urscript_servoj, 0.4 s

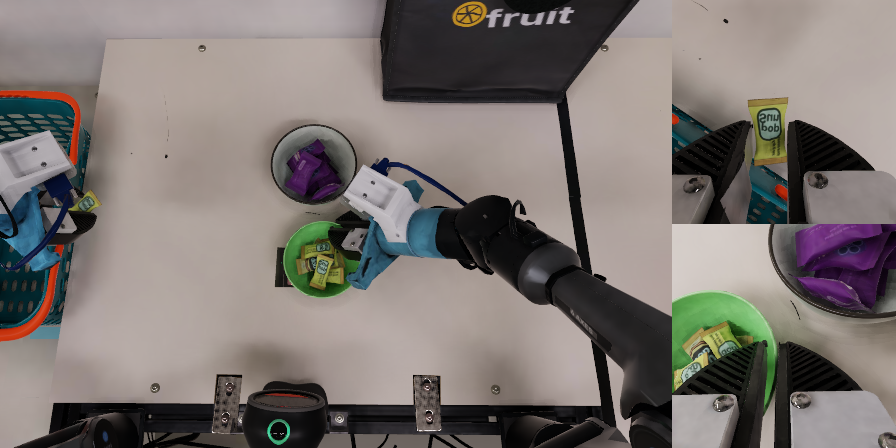R joints 22 97 -43 74 31 -95, 286 -27 194, 22 64 -74, 85 -49 -17, 6. L joints 19 84 -60 -20 63 87, 295 318 264, 24 -23 -94, -83 -55 -8, 22. Camera 109 -25 847, 27 1 -96, 0 -100 -1
servoj([0.3903, 1.6930, -0.7522, 1.2986, 0.5362, -1.6631]) # right
rq_move(237) # right
servoj([0.3276, 1.4631, -1.0442, -0.3481, 1.0996, 1.5098]) # left
rq_move(194) # left

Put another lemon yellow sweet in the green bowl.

rq_move(255) # right
servoj([-0.0904, 1.3045, -0.8904, -0.4732, 0.9815, 1.2142]) # left
rq_move(255) # left
